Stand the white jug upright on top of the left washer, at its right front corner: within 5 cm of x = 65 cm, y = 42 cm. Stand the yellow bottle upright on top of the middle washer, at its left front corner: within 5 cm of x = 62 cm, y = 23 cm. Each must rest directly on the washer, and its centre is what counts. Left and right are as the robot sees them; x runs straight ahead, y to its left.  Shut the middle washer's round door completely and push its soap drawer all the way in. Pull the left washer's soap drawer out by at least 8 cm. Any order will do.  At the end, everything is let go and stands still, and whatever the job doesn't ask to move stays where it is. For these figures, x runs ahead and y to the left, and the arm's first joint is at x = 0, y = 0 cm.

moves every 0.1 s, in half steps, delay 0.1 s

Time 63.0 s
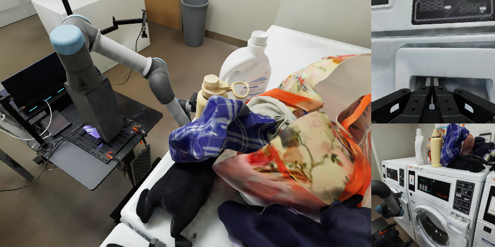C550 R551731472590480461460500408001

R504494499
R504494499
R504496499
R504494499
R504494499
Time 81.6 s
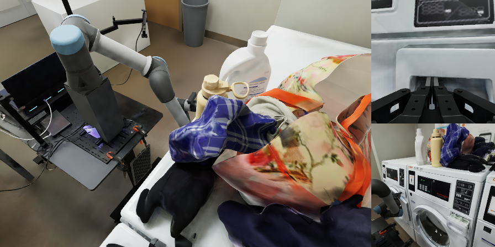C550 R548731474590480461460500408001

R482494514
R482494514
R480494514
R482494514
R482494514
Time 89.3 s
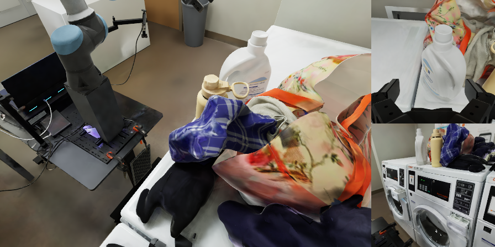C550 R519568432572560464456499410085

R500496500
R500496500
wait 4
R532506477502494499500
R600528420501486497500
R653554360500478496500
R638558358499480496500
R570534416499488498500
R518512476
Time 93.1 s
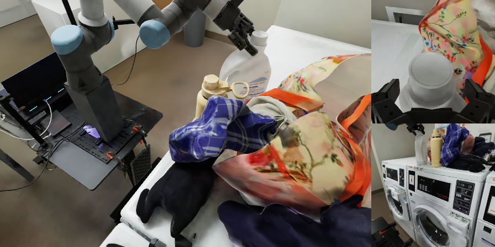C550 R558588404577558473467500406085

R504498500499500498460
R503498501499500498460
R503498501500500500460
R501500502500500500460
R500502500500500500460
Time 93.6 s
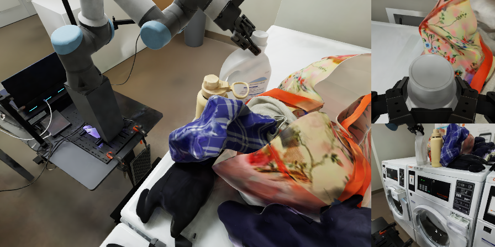C550 R559588404577557473467500406058

R500502500500500500460
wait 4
R500496500
R500490500
R499476503
R498466507500500500460
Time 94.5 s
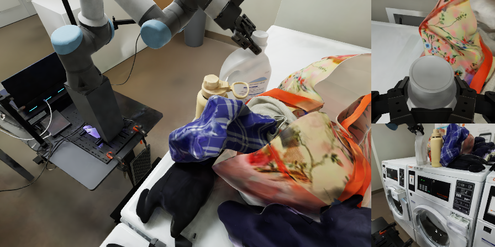C550 R559587404577558473467500406055

R499452513499500498460
R500448517499500498460
R501460513
R500474506
R500484500
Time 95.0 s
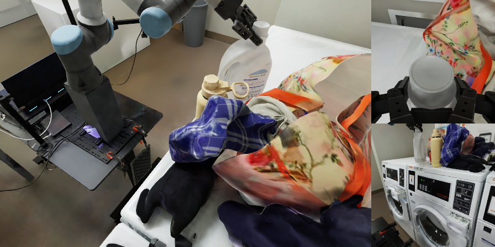C550 R559581406576559473467500406055

R500484500
R500484500
R500488500
R500492500
R500496500
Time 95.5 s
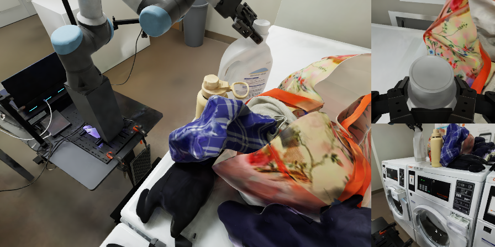C550 R559580407577558473467500406055

hold
hold
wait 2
R523500519
R572508573
R629518647
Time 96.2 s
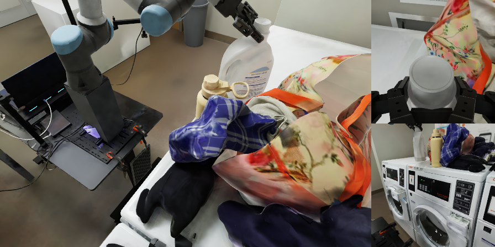C550 R561579409577557473467500406055

R655532710
R639536727
R591532677
R540522590
R509514522
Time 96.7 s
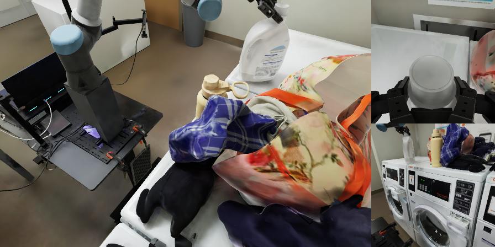C550 R588583449578557473467500406055

R500510500
R501510497
R501510497
R499508498
R500504500
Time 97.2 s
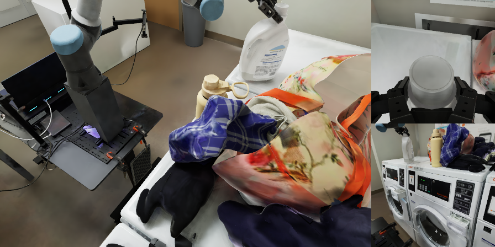C550 R589584450577557473467500406055

hold
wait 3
R500508500
R501514502
R501518502
R501516502
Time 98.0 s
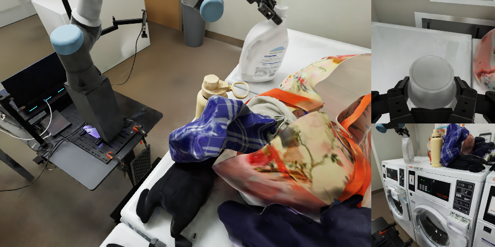C550 R589586450577558473467500406055

R501512502
R501508502
R499504503500500500530
R499504503500500500530
R499504503500500500530
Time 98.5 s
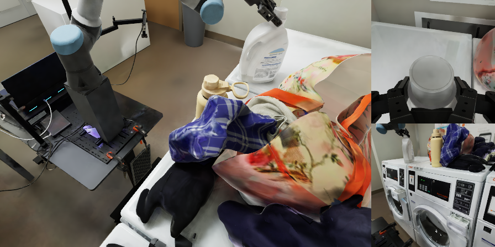C550 R589587450577557473467500406058

R499504503500500500524
R495500504501500502513
R491494504
R477478507
R467464509
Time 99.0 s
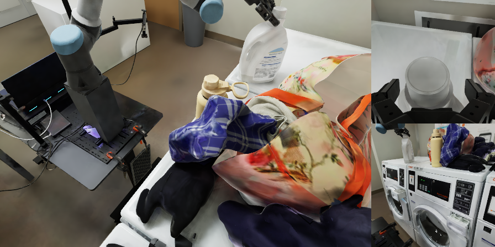C550 R588587451577558473467500406085

R454446514
R450438515
R446434517
R448438516
R468460511
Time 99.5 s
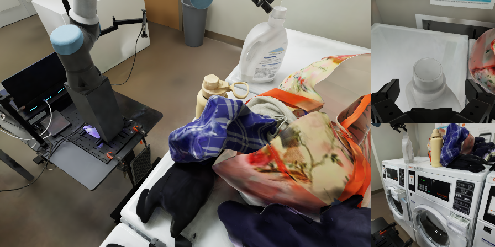C550 R578575454577558473467500406085

R484482504
hold
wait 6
R495500483
R483502436498502507500
R463506366497504514500
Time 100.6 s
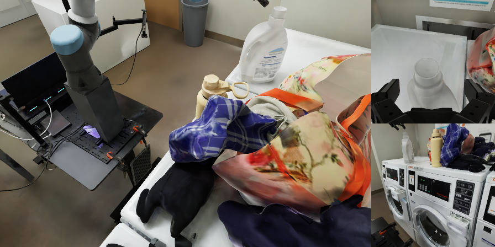C550 R575572453577558473467500406085

R434510305498506522500
R402516268499508526500
R369518253505510528500
R343522259507510528500
R323522279511508523500
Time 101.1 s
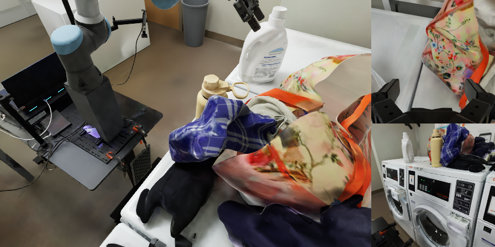C550 R555575407563571469462494408085

R317522314514508518500
R323520350514508514500
R347518388512508508500
R380514425510506505500
R425508456507504502500
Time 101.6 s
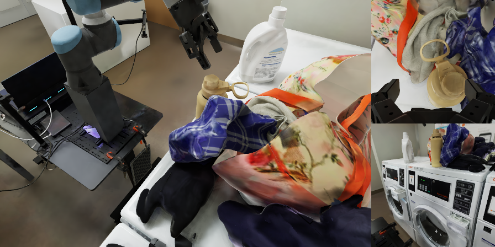C550 R517580371552581473457498410085

R467504481
R493502492
hold
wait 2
R505510496
R510520494
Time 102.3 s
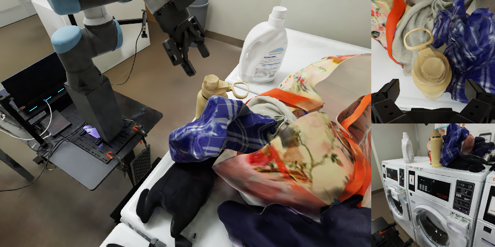C550 R510581367551582474456500410085

R516526492
R517528493
R517528493
R517528493
R517528493
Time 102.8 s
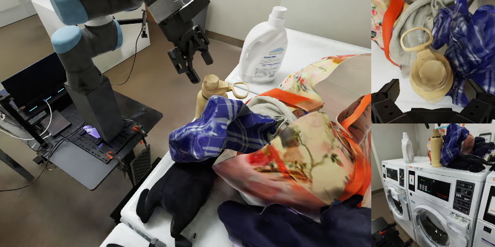C550 R513586365551582474456500410085

R517528495
R517528495
R517530495
R517530493
R517528493
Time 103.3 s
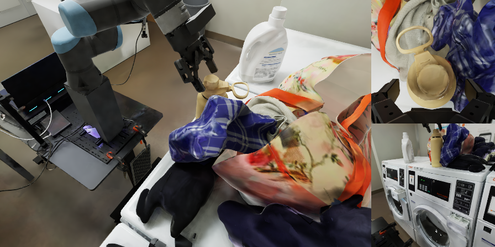C550 R516592363551582474456500410085

R517526493
R516522496
R514516497
R510512498
R506506498500500500460
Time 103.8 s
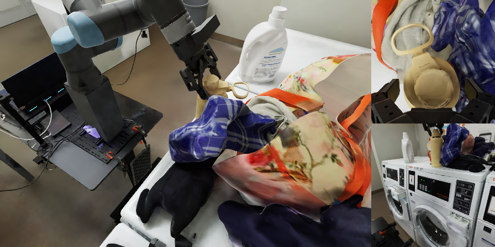C550 R519596362551582475456500410085

R504502499500500500460
R502500499500500500460
R502500499500500500460
R503502501500500500460
R503502501500500500460
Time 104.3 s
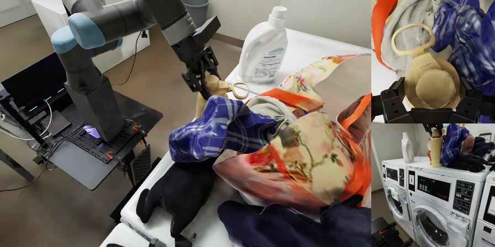C550 R520597362551582475456500410066

R502502499500500500460
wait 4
R500496500
R500490500
R494476507
R491462510
R486450518
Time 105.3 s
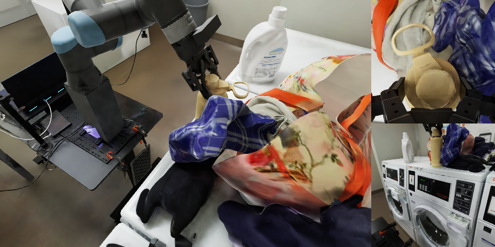C550 R519595363551582475456500410066

R485444523
R485442527
R488442529
R492460518
R497476508
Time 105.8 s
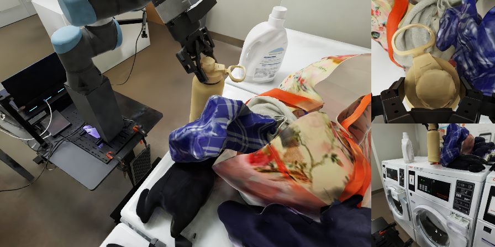C550 R516585368551583475456500410066

R500490500
R502490499
R502490499
R500492500
R500496500
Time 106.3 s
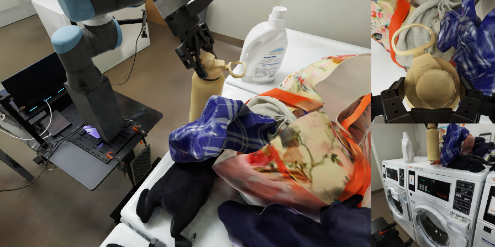C550 R516584368551582475456500410066

hold
hold
hold
R517506515
R559518556
R609534614501500502490
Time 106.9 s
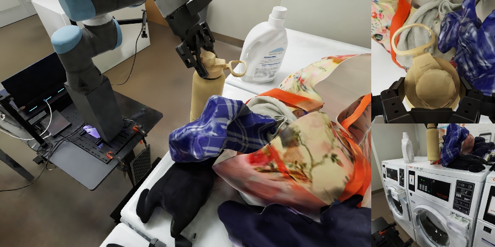C550 R518584370551582475456500410066

R645546667
R648550696
R624544690
R578532639499500498490
R535516566
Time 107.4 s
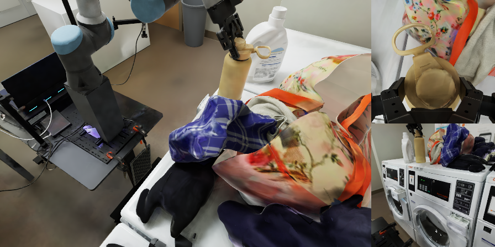C550 R546593407551582475456500410066

R508506516
hold
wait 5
R504508499
R507514497
R507516497
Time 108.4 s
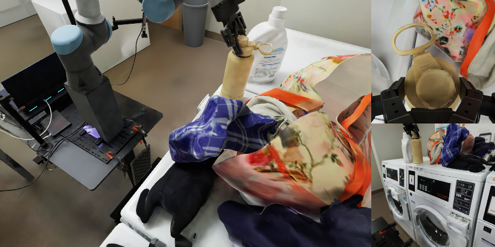C550 R549595412551582474456500410066

R508512499
R506508500
R504506499
R500502500500500500519
R500500500500500500519
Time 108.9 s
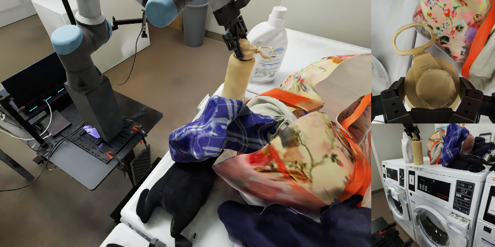C550 R550597411551582475456500410066

R500500500500500500519
R500500500500500500515
R495494504
R491488506
R478468511
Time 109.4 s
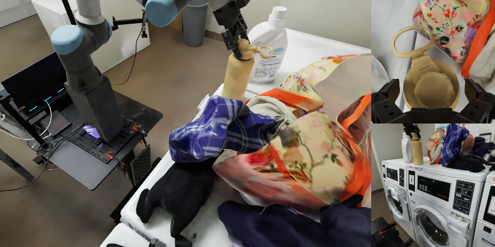C550 R550597411551582474456500410085

R470456516
R457436521
R452430525
R448424527
R451428528
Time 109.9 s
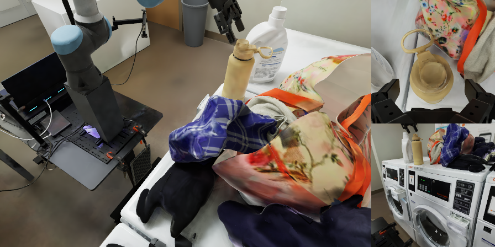C550 R542584415551582474456500410085

R468456517
R484482508
hold
R497502503
hold
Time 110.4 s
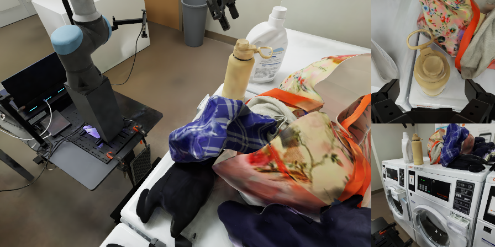C550 R537576418551582474456500410085

hold
hold
hold
hold
hold
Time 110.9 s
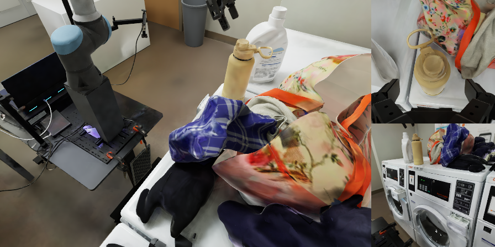C550 R537577418551582474456500410085

hold
hold
hold
hold
hold
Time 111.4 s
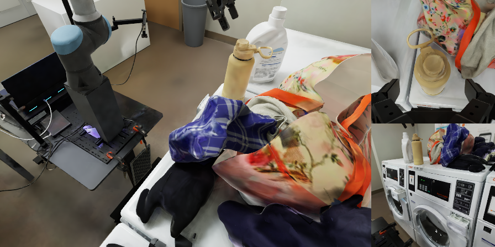C550 R537577418551582474456500410085

done
